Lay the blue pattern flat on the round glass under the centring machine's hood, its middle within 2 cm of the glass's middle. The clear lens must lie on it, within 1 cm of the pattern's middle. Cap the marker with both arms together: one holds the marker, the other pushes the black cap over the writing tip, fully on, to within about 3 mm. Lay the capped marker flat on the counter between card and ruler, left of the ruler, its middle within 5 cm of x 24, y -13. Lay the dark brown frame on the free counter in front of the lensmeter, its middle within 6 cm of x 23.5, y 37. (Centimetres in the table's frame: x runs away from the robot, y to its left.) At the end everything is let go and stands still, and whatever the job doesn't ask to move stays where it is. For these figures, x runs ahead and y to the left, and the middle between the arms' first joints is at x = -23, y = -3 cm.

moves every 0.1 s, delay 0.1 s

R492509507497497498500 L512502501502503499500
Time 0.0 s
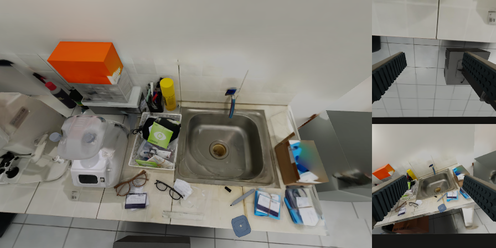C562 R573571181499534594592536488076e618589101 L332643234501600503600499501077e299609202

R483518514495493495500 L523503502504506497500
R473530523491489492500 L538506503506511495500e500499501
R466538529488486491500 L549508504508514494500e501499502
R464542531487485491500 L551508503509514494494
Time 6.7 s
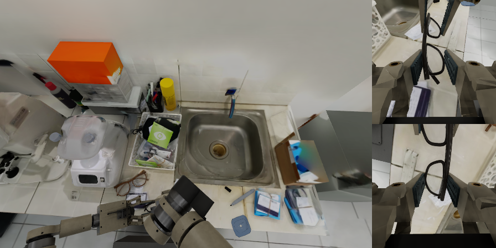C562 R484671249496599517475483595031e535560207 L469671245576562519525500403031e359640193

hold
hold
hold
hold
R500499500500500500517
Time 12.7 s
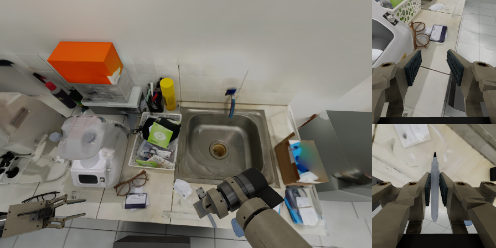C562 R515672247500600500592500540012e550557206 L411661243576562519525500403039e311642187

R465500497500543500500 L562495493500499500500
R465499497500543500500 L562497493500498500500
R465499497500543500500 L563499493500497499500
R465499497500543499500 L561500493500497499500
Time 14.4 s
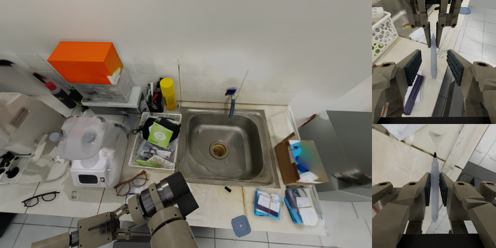C562 R477671244500600500534500406012e517563202 L463662238575561525532500405039e357646187

L514516505
L513516505
L511513504
L510510503
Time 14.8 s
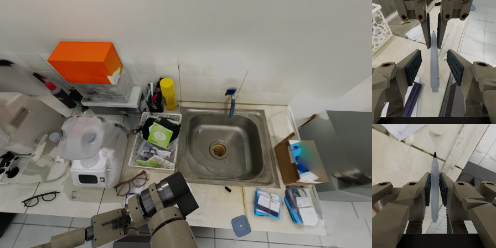C562 R477671244500600500534500406012e517563202 L468668240575561525532500405039e360645186

L506506502500499500468
L502502501500499500468
L501500500500500500478
L501500500500500500495
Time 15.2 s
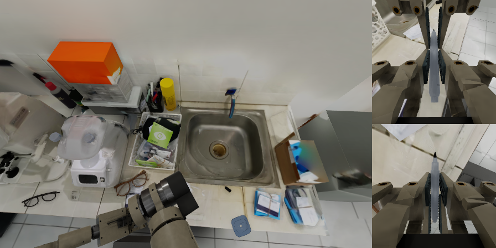C562 R477671244500600500534500406012e517563202 L470670241575561526533500406012e362645186

L500500500500500500495
L500500500500500500495
hold
R500499500500500500523
R500498500500500500523
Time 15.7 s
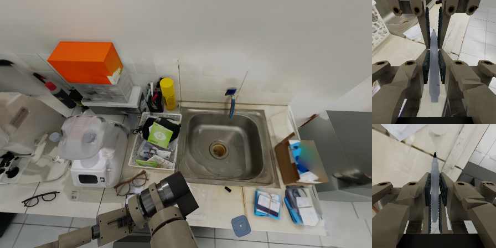C562 R477671244500600500534500406015e517563202 L470670241575561526533500406013e362645186

R500495501500501500516
R500491500
R503485501500498500500
R506480502500496500500
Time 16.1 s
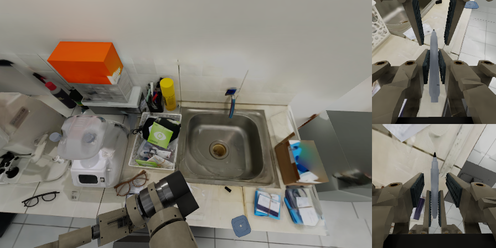C562 R477668244500600499534500406034e518561202 L471670241575561526533500406013e362645186

R516487505501486500500
R525496508501477500500
R534500510500470500500
R541501511499463500500
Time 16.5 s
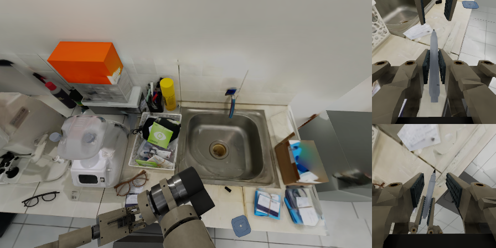C562 R486664246500600500559500419034e524556202 L471670241575561526533500406013e362645186

R547501513500459500500
R550502514500457500500
R550503514500456500505
R550504514500456500505
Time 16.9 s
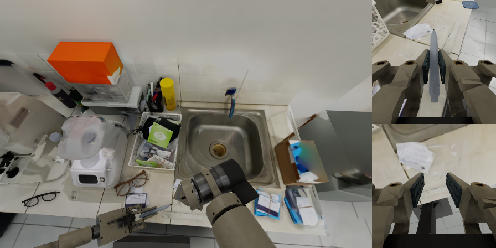C562 R506665252500600500596500472034e540556205 L471670241575561526533500406013e362645186

R551505514499456500500
R551506513499456500500e540513504
R546507512500460501500
R541507512500464501500
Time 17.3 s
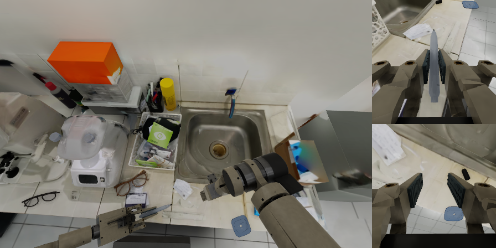C562 R528667257501600500592500540038e556559207 L471670241575561526533500406013e362645186

R534505509500471500500
R527504507500477500500
R519503505500484500500
R513502503500490500500
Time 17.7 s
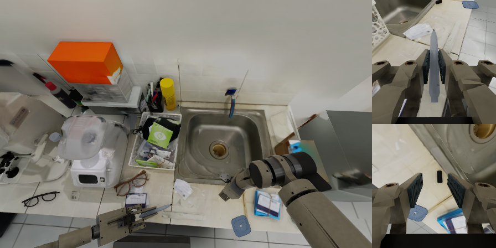C562 R541669261500600500567500574038e565563207 L471670241575561526533500406013e362645186

R506501502500496500500
hold
hold
hold
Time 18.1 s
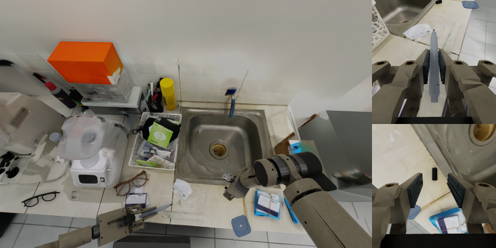C562 R544669261500600500562500578038e567565207 L471670241575561526533500406013e362645186

R500511500500499500496
R500522500
R500524500499499500495
R500522500
R500516499
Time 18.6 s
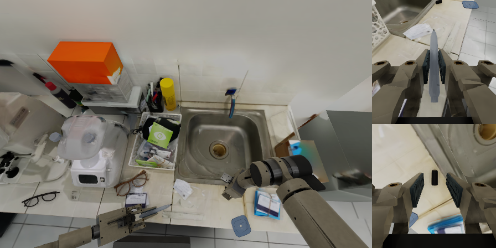C562 R544678262500600500561500579034e566569208 L471670241575561526533500406013e362645186

R500511499
R500507500500500500475
R500503500500500500475
R500501500500500500485
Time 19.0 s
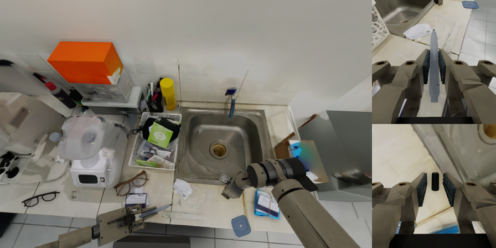C562 R544682261500600500561500579018e566572209 L471670241575561526533500406013e362645186

hold
hold
hold
R498491499500501500504
R495481498500503500500
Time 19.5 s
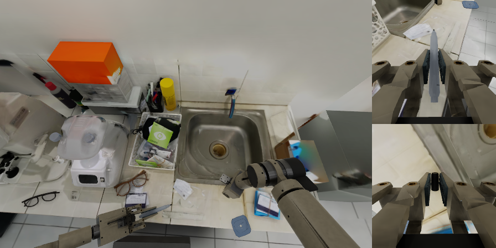C562 R543681261500600499562500579013e566572209 L471670241575561526533500406013e362645186

R491484497501512500500
R488492496501520500500
R482496493500529499500
R475497490500536500500
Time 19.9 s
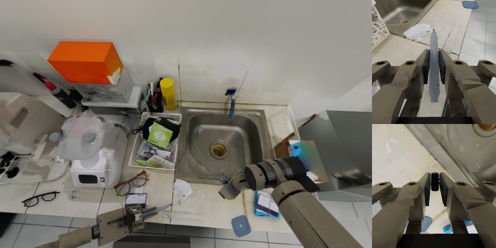C562 R539676259500600500579500561013e564567208 L471670241575561526533500406013e362645186

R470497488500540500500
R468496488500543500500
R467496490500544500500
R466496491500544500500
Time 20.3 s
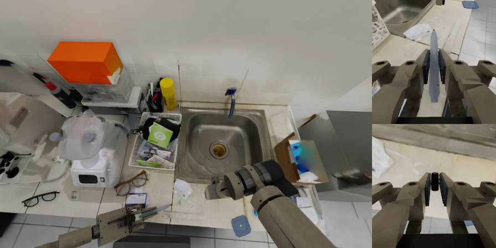C562 R525675255500600500600500501013e555562208 L471670241575561526533500406013e362645186

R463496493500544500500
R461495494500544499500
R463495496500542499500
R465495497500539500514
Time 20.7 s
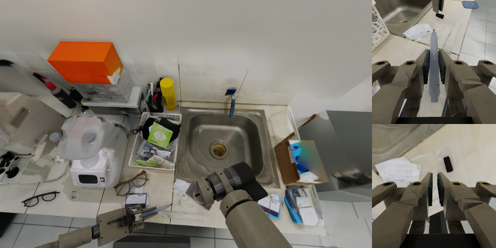C562 R509673252500600500578500437007e543560207 L471670241575561526533500406013e362645186

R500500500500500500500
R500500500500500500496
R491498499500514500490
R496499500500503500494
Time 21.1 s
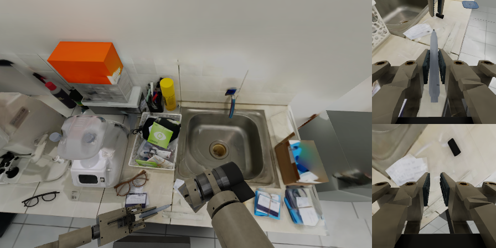C562 R504672252500600500562500422011e538560207 L471670241575561526533500406013e362645186

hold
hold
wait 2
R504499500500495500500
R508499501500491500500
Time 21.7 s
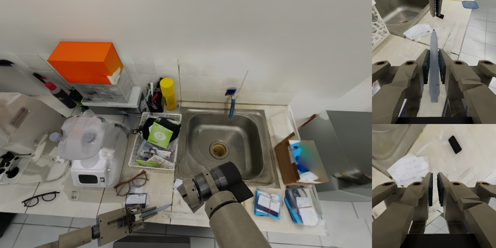C562 R504672252500600499563500422006e537560207 L471670241575561526533500406013e362645186

R513497502500485500512
R516496502500479500512
R520496503500476500519
R522495504500473500512
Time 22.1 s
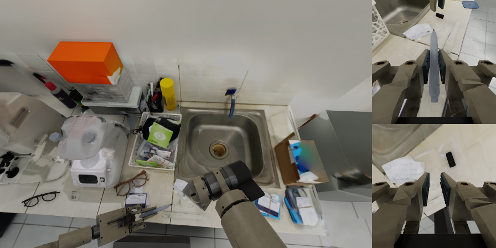C562 R510671252500600499581500442019e542559207 L471670241575561526533500406013e362645186

R520495503500477501515
R517496502500481501509
R512498502500486500509
R507498501500491500500
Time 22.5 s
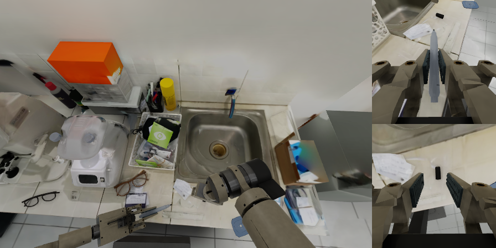C562 R518669253500600499596500472036e549558207 L471670241575561526533500406013e362645186

R503499500500495500500
hold
hold
hold
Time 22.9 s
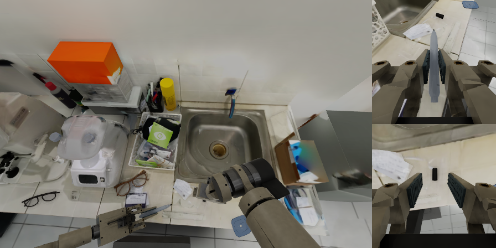C562 R519669254500600499597500477039e551559207 L471670241575561526533500406012e362645186

R500511500500500500495
R500523500500501500495
R500525499500501500495
R500522499
R500517499
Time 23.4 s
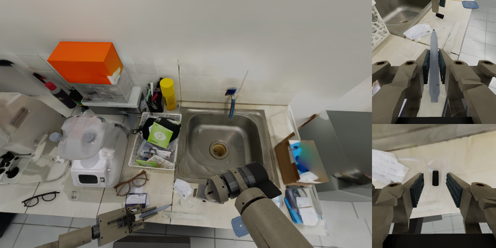C562 R519677254499600500597500477034e550563209 L471670241575561526533500406012e362645186

R500513500
R501507500500500500475
R501503500500500500475
R500501500500500500484
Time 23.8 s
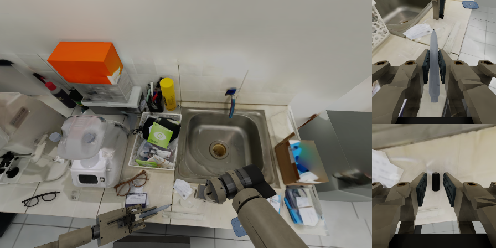C562 R519682254499600500597500477019e550566210 L471670241575561526533500406012e362645186

hold
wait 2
R498491499500501500504
R495481499
R492484500500510500500
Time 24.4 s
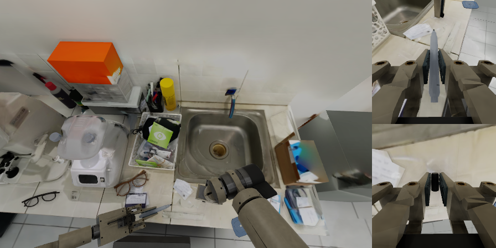C562 R518679253500600499597500476012e549565209 L471670241575561526533500406012e362645186

R490491500500519500500
R484494498500527500500
R478494497500533500500
R472493497500534499500
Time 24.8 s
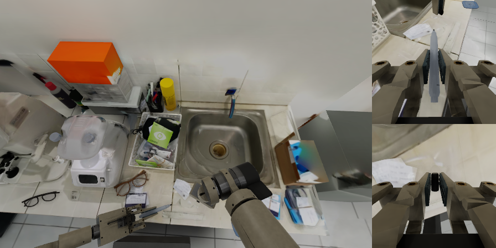C562 R512675252499600499583500445012e544562208 L471670241575561526533500406012e362645186

R466491497500535499500
R468492496500529500500
R473494496500524500500
R479496496500518500500
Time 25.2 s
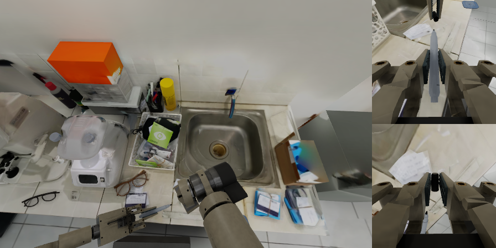C562 R499672251499600499548500412012e534561206 L471670241575561526533500406012e362645186

R484497496501512500500
R492498497500506500500
R498499499
hold
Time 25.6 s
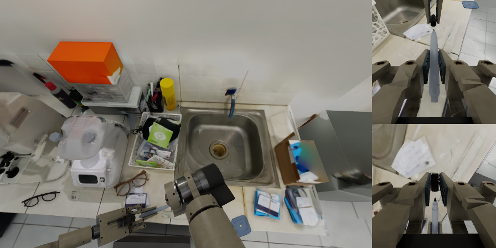C562 R494671250499600499534500406012e529560205 L471670241575561526533500406012e362645186

hold
hold
R494501498
R489501495
R488501494
